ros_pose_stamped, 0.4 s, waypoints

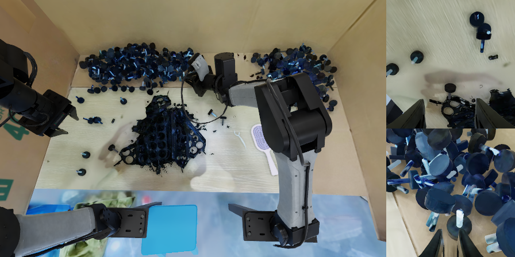R 510 37 21, 45 79 -42, 86 -51 -3, 14. L 263 359 149, 1 2 -100, 89 -45 0, 44. Camera 91 1 607, 34 2 -94, 2 -100 -1
right_pose: {position: {x: 0.5104, y: 0.0367, z: 0.0206}, orientation: {x: -0.736, y: -0.413, z: -0.459, w: 0.277}}
right_gripper: {position: 0.0143}
left_pose: {position: {x: 0.2630, y: 0.3588, z: 0.1489}, orientation: {x: -0.852, y: -0.524, z: -0.012, w: 0.006}}
left_gripper: {position: 0.0436}

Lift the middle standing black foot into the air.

right_pose: {position: {x: 0.5124, y: 0.0316, z: 0.0238}, orientation: {x: -0.734, y: -0.411, z: -0.467, w: 0.272}}
right_gripper: {position: 0.0144}
left_gripper: {position: 0.0447}
